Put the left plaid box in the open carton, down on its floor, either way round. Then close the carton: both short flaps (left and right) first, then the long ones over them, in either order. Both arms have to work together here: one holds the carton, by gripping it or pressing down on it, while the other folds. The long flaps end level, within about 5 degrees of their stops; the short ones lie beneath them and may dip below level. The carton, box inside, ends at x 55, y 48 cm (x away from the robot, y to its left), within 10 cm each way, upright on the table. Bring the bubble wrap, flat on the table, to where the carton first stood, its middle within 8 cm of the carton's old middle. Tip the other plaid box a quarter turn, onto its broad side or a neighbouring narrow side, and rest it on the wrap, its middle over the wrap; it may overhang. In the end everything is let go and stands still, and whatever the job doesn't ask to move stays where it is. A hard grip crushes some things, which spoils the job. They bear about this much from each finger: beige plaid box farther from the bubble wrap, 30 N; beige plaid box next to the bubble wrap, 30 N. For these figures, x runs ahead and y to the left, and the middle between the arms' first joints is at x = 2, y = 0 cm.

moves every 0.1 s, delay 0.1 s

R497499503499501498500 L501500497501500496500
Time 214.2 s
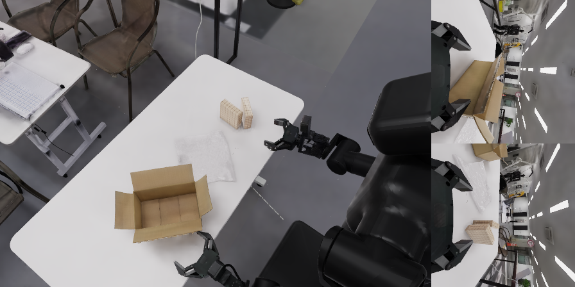C558 R547749422411515542543501590107e653702350 L471753313420502560560488579107e576705257

R494497507497502496500 L501499494501501492500
R488492513495503492494e510499515 L503497489503502484488e511488460
R484490517493504489494e510500523 L504495485504502476488e508482446
R477485518493503487489 L506491488503505473480
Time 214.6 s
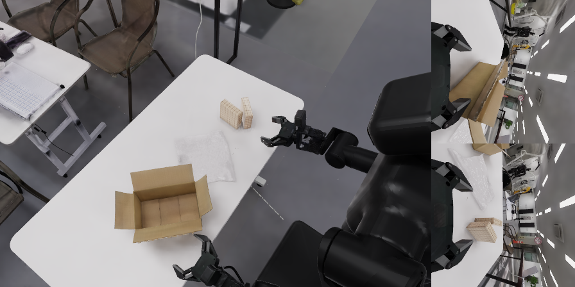C558 R544749426415527545547503588104e653702353 L471753310422515560555473579101e578702250

R473483522491504486493 L503487489504504472487
R470480527490505486490e472506540 L496483490504503472482e479481456
R469479531491506485493e461505550 L493482493504503472488e468484462
R467480532492505484489 L491480497503505473482
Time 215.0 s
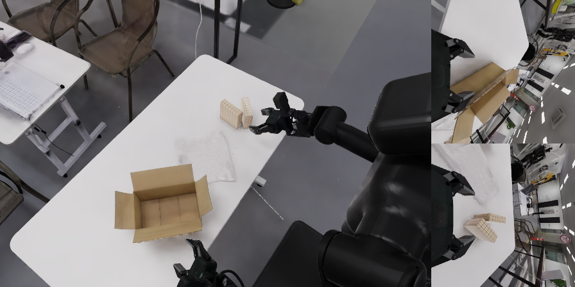C558 R535746436430557544556504583090e642703366 L472749306440545567537442572076e573695232

R464480531490505485492 L488478499504503473487
R465483531490506486490e430486546 L484475502505502473482
R466484531491506487494e432477546 L483476503505502473488
R471488528492505487492 L481476505504502474483
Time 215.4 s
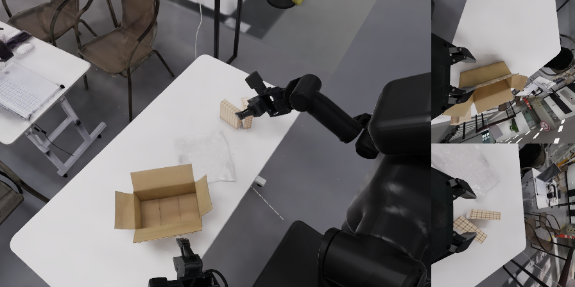C558 R523743447450578539563502578079e618699383 L470741307468560573510426566055e556693228

R472489523493504489495 L481477507504502475489
R478491516495503493495 L486484507503502483490
R484493512496502495500e477477522 L490491504501501490495
R493497506498501497500e491487515 L497497502500500495500
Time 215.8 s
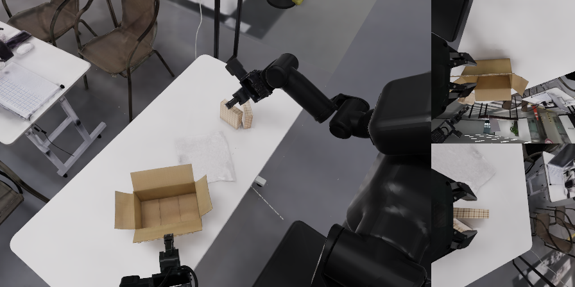C558 R515742452462587533567501575072e601690392 L465734310486563576490422562042e540691230

R499497507 L498499501
hold
hold
hold
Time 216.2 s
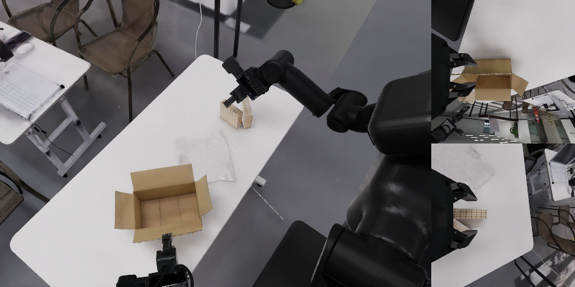C558 R515741454463587533567500574072e599688395 L465734310487563576489423563041e538690231

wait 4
R498507501500501500494 L498507507500500500489
R496513502500501500494 L496514515499500500490
R494524502499500500485 L496517519499500500483
R491530503500500500488e499493511 L496516520499500500488
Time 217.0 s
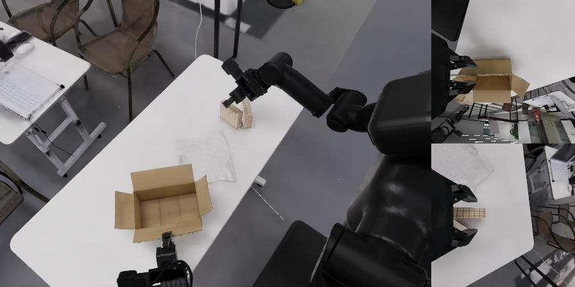C558 R513746455463586534568500574063e599687396 L463738314486565575489424564028e537692233

R495527503500500499486e499492511 L497510512500499499473
R498520505500500499492 L499503505501500499478
R497509502500500500464 L503501500500498500490
R499503499500499500467 L507501499499496500500
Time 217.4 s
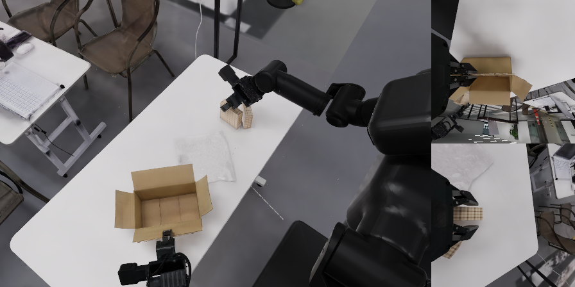C558 R511754457463587534568500573045e598685398 L463741318486564575488424563005e537693236

R498500498500499500478 L516502498500491500500
R499500499500500500492e503497507 L523502498500487500500
R498494498496500503494e507497510 L529503497500485499496
R499488499494499505495 L530503497501485499496
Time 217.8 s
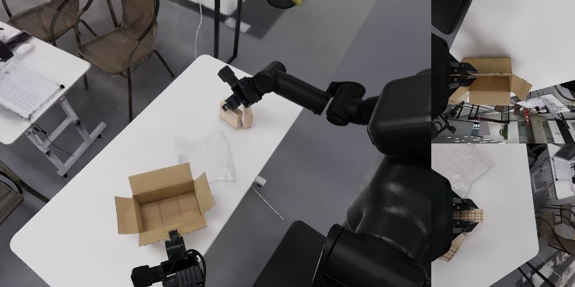C558 R510754456463587533568501574023e599684400 L468740317475565572480424562005e549697236

R492474487487499512495 L526503497501488499496
R489465477481499517505 L521502498500491499496
R489463465477500519500 L511502498500496499526e513496493
R488464455476500520500 L504502499500499499526e500494487
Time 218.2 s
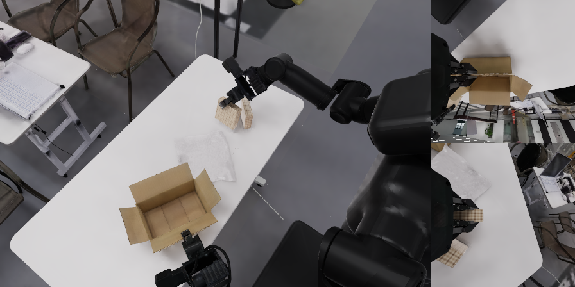C558 R506741447444582510562534570023e604686400 L477741317464564568469423556010e567699238

R487469445477499519500e517517486 L504497492499500500527
R487474441478499518500e518518483 L507490488500500500512
R490480440480498516500 L510479485504504500516
R489480437480498516500 L513468486508509501511e497481469
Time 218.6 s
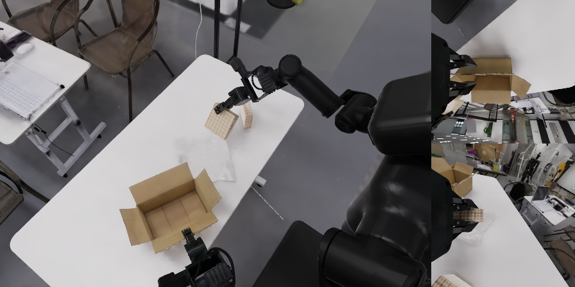C558 R501729427426566489549565557023e608692395 L479737315466563569470423556038e567697233

R488480435479499516500 L508466500513515502511e478482472
R487480435479499517500e516517470 L504468516517520502506
R486479435479499517500e518514474 L496473530520521502507
R489484433480497515500 L492477540521522503500
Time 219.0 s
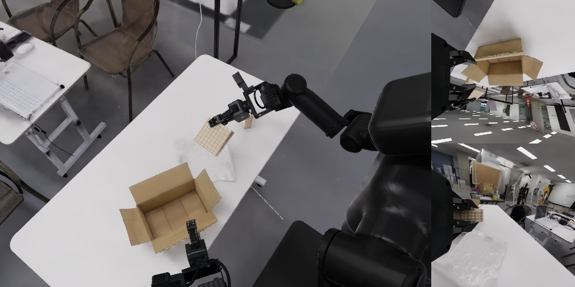C558 R495719403412540472529589535023e612699382 L483723319483544588483410541051e557692226

R487481435479497516500 L490480546521522502506
R487478440479498516500 L488480549520521502500
R491485457484498511500 L489480547520520503506
R495492469489498507500 L490479543520519503500
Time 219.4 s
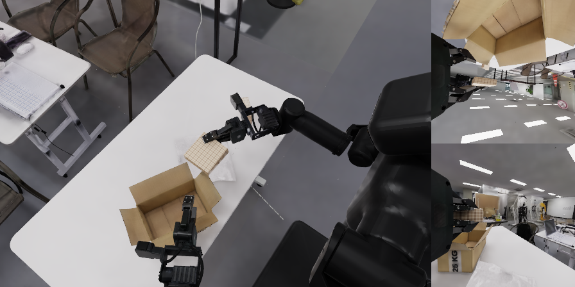C558 R490710378408508463505600508023e616702373 L481715339517511598496401512059e530691240

R498496486494499503500e507500507 L492482531514513501500e455485536
R500500492497499500500e508499513 L494485520509508500500e469484518
R501501497 L498498506502504501500
R500498496 L499500502
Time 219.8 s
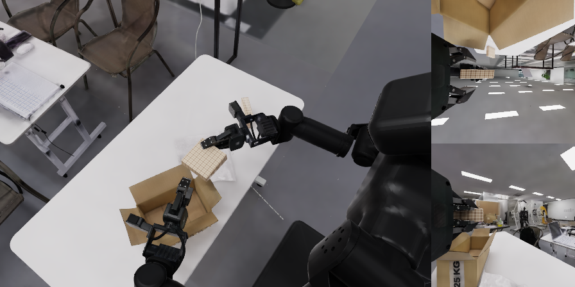C558 R489710376407504463503600504023e618703373 L480710347529496596498400497061e517688251

R500497498
R500498498
hold
hold
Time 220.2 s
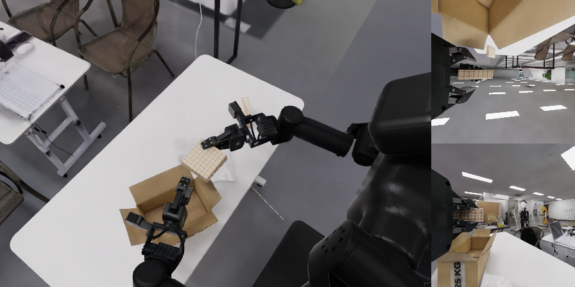C558 R489709375408504462503600503023e619703374 L479710348530497595498400497061e516688252

hold
hold
L502500507
L504500515500501500500
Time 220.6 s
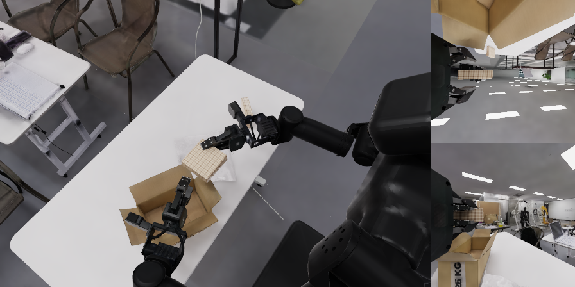C558 R489709375408504462503600503023e619702375 L479710348530498596498400498061e516688253

Re505498514 L508498527501502500493
Re507497518 L509497534500502500493
L509496530501501499491e496500513
L507496524502501499495e496498508
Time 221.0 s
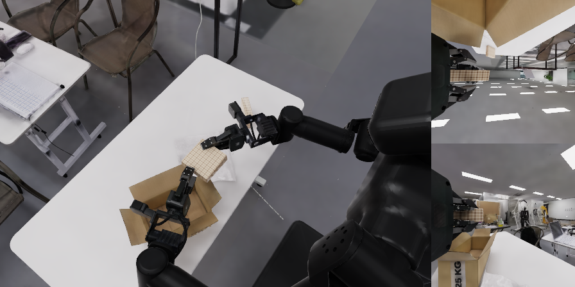C558 R489709375408504462503600503023e621702378 L482710358531497595498400498055e516689257

L506501511499502501470
Re508495521 L501498504500500501472
Re508494524 L500498501501500500482
L501500500500500500494
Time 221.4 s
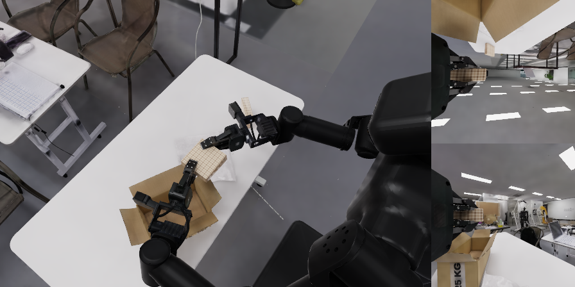C558 R489709375408504462503600503023e622701381 L483709362532496595498400497030e515689259

R500500500500500500533 L501500501500500500494
R500500500500500500533 L501500501500500500494
R508501504500500500523e512495518 L498500492500500500504e495494492
R515501508500500500506e519495520 L494500484e494491487
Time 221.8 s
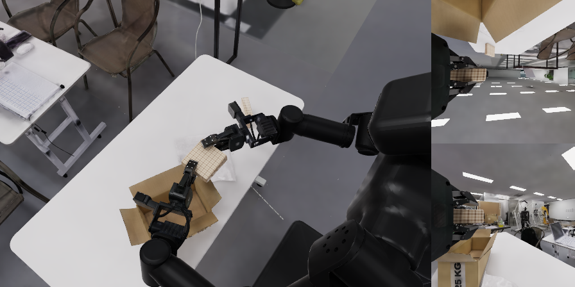C558 R489708375408503462502600503052e623701383 L483709362532496595498400497030e514688259

R528504511 L485503478493505508500
R536503512 L478504478487509515500
R530515502501504492500 L470503481485511521500
R520524489502507487500 L470508484483512524500
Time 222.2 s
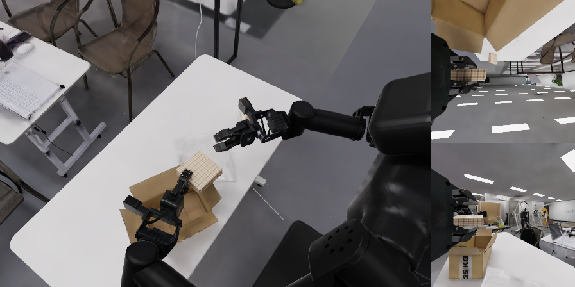C558 R499709379407505462504600504055e633700387 L478712353540513591512401509030e507680257

R512528475502508484494 L474520487482513524500
R507533469502508481494 L478530489482513523500
R504531464502508481492 L486541493484512520500
R504532464502509482495e502505476 L491545496487510517500
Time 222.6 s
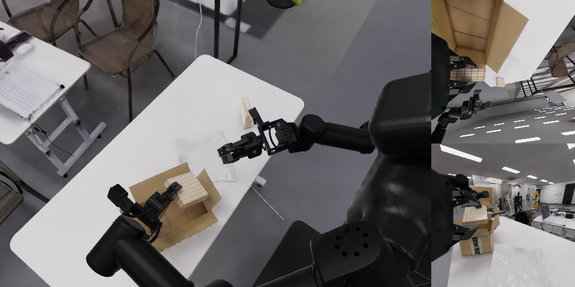C558 R503722370409534477532594509048e639703376 L467726347544554572550419530030e498670263

R504531463502509482493e498504480 L499549499489509513500
R505532462502507481495 L501549500491507511500
R503522469501505486495 L507540504495504506500
R503517477500504491500 L512532506
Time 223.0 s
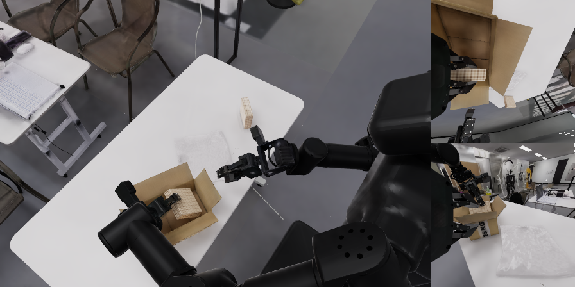C558 R504733358417555490555583507041e637705368 L467745346540569560565432534030e498671269

R503511488500502495500e497499508 L512526505
R503506492e499498519 L511523504
R502503499 L506515503
R502503498 L503511501
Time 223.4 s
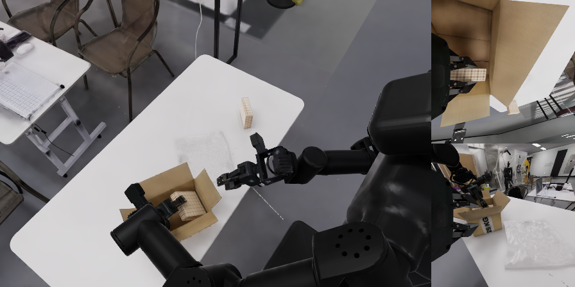C558 R505735356419559492558581507040e635705368 L470754348540569560565432534030e500674273

R502503498 L499506500500500500529
R502503499e499498516 L497505499500500500529
R502502499e498497519 L493507497498500504526
L491510495496500507510
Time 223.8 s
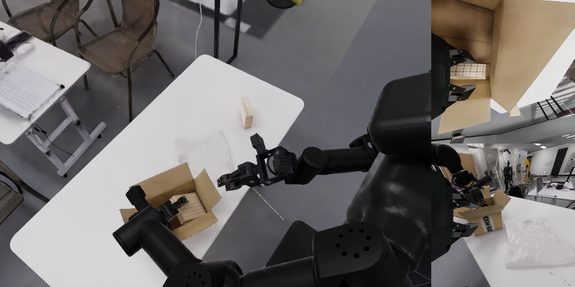C558 R505736356420559492559581506040e635704371 L469757347539571559566434535059e501675274

L490510494496500508507
L488511493496500508500
L490509494497500507505
Re497497515 L492508495497500506500
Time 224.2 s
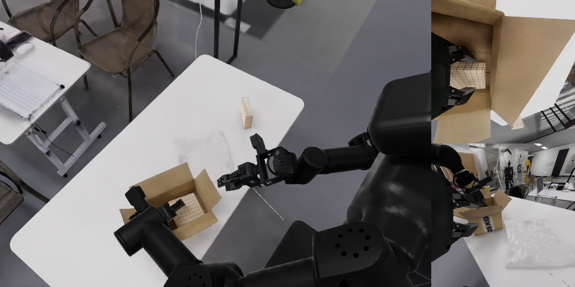C558 R505736355420559491559581507040e635704373 L465761345531578555573444539066e501675273

Re497497516 L493496496499500504500
L493484497502499502500
L487465494505497501500
L484453489506495501500
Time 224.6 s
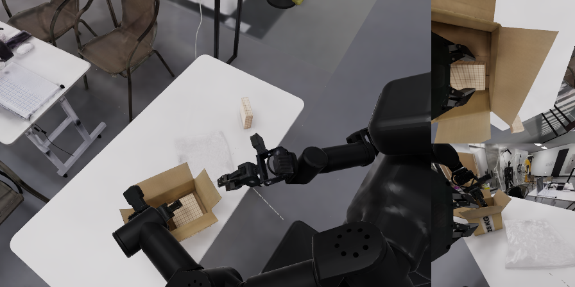C558 R505736355420559491559581507040e634703376 L462755344527578557574445539068e500673266

L481447481508494502494
Re497498511 L483448474509494502494
Re497497511 L485457461510493502491
L488463453511492502494
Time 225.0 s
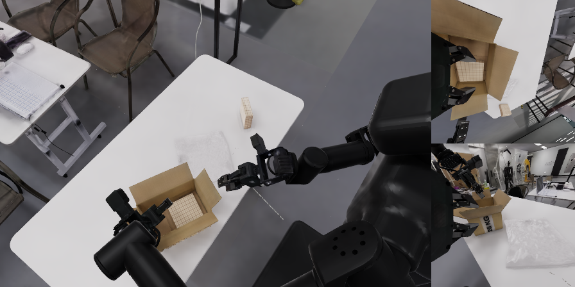C558 R505736355420559491559581506040e634703377 L456736337521570568573442537063e500669252

L491479442511492501492
L493489438512491501495
L491506437513490501491
L489518438513490501493
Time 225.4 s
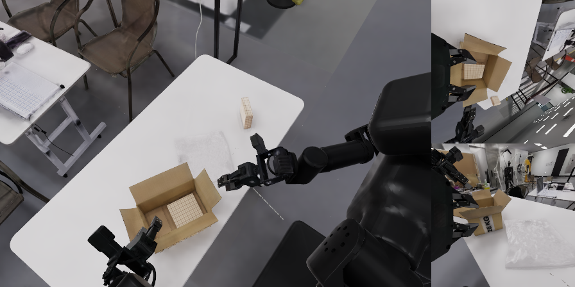C558 R505736355420559491559581506040e633703379 L451725314509552585570436532052e508664231

Re497498508 L477529455513489500490
Re497498509 L465533473514489500493
L469522497512491500494
L476512509508494500500
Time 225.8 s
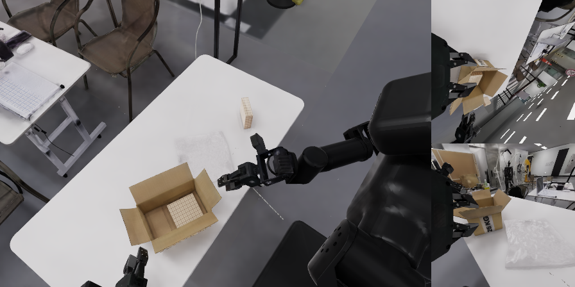C558 R505736355420559492559581507040e633702380 L442735301498537593567431529043e511669231

L485502509504498501500
L494500506
L499498502
hold
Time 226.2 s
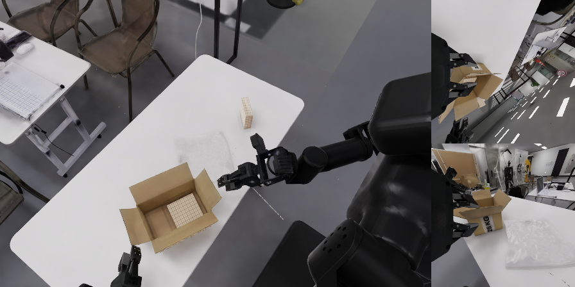C558 R505736355420559491559581506040e633702380 L437737303494533594566430528041e509674238

hold
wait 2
L499501505
L499503511
L499507521500500500489
